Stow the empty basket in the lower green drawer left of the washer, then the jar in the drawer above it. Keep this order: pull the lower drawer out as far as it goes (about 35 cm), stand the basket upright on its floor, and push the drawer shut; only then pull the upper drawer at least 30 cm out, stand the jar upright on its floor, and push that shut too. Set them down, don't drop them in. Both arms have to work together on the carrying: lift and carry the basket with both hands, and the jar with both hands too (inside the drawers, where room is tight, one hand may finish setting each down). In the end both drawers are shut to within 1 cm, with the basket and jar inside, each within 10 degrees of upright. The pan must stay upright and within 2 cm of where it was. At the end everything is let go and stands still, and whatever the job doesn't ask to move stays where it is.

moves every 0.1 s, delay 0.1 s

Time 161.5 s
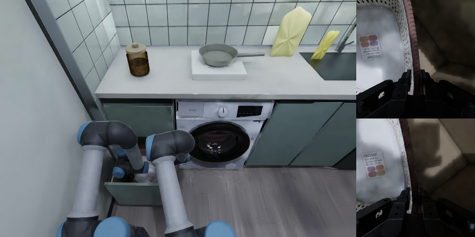C547 R459832430496600507565497576015 L402833401504598482436489424016

R501509499 L500508499
R501509499 L500508499
R501509498 L500508499
R502509498 L500508499
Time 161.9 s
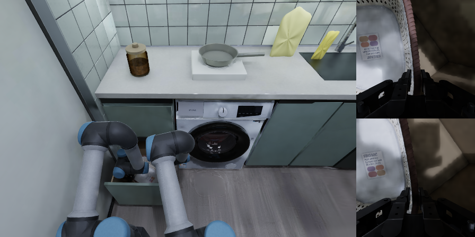C547 R459833430496600507565497576015 L402834401504598482436489424016

R502509498 L500508499
R502509498 L500508499
R501509498 L500508499
R501509498 L500507499
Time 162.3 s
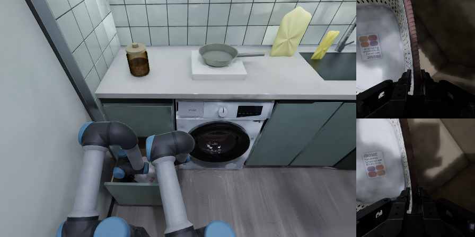C547 R459834430496600507565497576015 L402835401504598482436488424016

R501508498 L500506499
R501507498 L500505499
R501506498 L500504499
R501505498 L500504499
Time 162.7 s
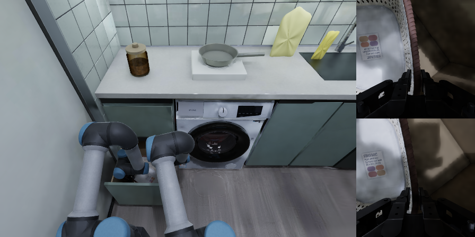C547 R459835430496600507565497576015 L402835401504598482436489424016

R501504499 L500503499
R501503499
R501502500
hold
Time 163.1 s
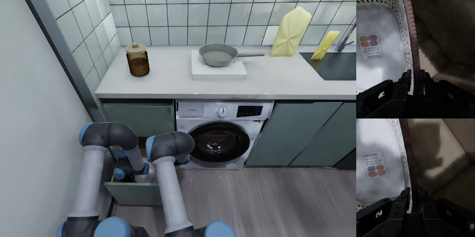C547 R459836430496600507566497575015 L402836401504598482436489424016

hold
hold
R501499499500499500520 L500497499500501501519
R501497499500499500520 L500495499500501500519
R501473499500499500520 L500482499500500500519
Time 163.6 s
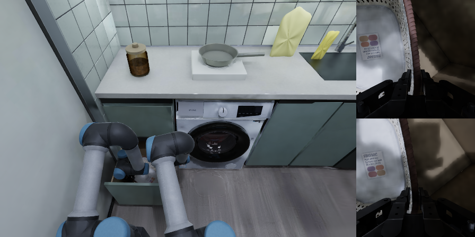C547 R459836430496600507566497576015 L402836401504598482436489424016

R501450499500499500520 L500469499500500500519
R501429499499500500514 L500458500500500500511
R501415499 L500450501
R501407498 L500446502
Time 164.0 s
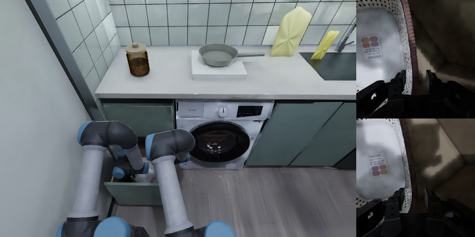C547 R459827430496600507565497576035 L402831400504598481436488424035

R502427498 L500457502
R502425497 L500456502
R504423497 L500454500501497501500
R506416496 L500450499501494501500
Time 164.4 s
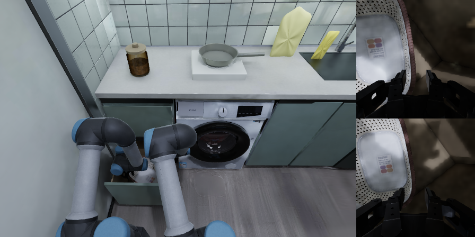C547 R459808431496600507565497576035 L402821400504598481436488424035

R513412493501500502500 L500447495501488502500
R513431493 L501458496501489501500
R518432491502500503500 L501457493501484502500
R523439489502500503500 L501460491501479502500
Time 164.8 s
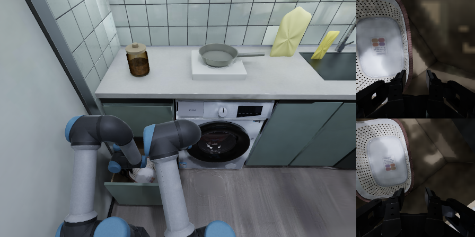C547 R460789430496600508565497576035 L402810399504598482442488420035

R527441488502500504500 L501460488501475502500
R530446487502500504500 L501462486501471503500
R530451487502499504500 L501464485501469503500
R529457487502499504500 L501468485501468503500
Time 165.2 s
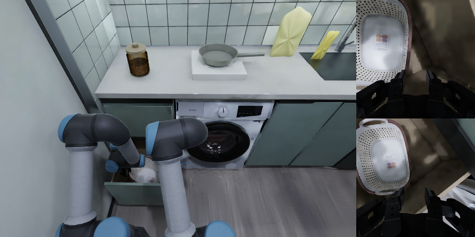C547 R466775428493599510565497576035 L402801397505598483458487410035

R527461488503499504500 L501470485501467503500
R526464488503500504500 L501472485501467503500
R525466489502500504500 L501473485502467503500
R524467489502500504500 L501474485502467503500
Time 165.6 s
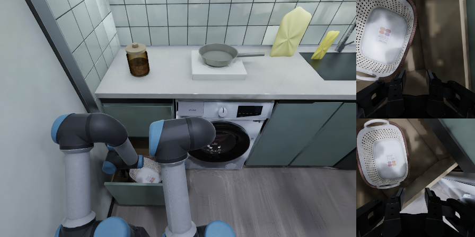C547 R472765425490599513565497576035 L402795393507599485484486402035

R524468489502500504500 L501474484502467503500
R523468489502500504500 L501475484502467503500
R523468488502500504500 L501475484502467503500
R523469489502500503500 L501475485502467503500
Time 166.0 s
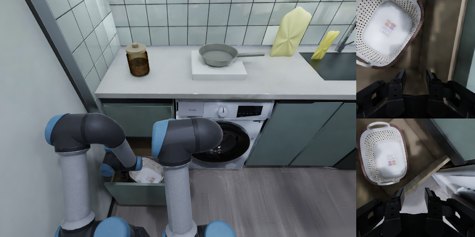C547 R478757423487598515565497576035 L402789388507599488511487401035

R523469489502500503500 L501475485501467503500
R523469489502500503500 L501475485501467503500
R523469488502500504500 L501475484501467503500
R523469488502500504500 L501475483502467503500
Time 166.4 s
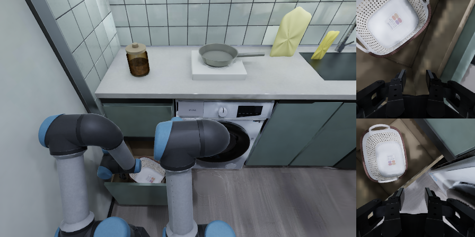C547 R483750421485597517565497576035 L402784384508599491538489408035

R523470488502499504500 L500476482502467503500
R522470489502499504500 L500476481502467504500
R521471489502499503500 L500476481502467504500
R520471490501500503500 L501477479502467504500
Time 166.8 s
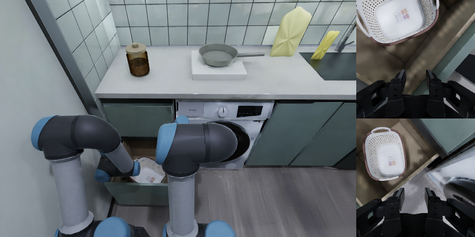C547 R488742419482596520565497576035 L402779380507600494562491422035

R519471490501500503500 L501477478502468503500
R518471491501500504500 L501478477501468503500
R517470492502500504500 L501478476501468503500
R516470492502500504500 L501478475501468503500
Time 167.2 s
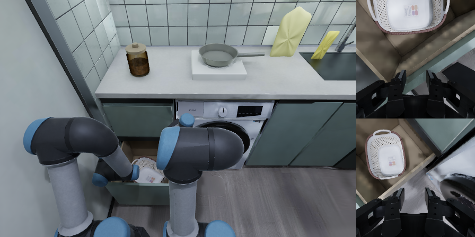C547 R493735418479596521565497576035 L402774374505600496581494442035

R515470493502500504500 L501478475502467503500
R514470494502500504500 L501479474502467503500
R513470494502500504500 L501479474502467504500
R512470495502500504500 L501479474502468504500
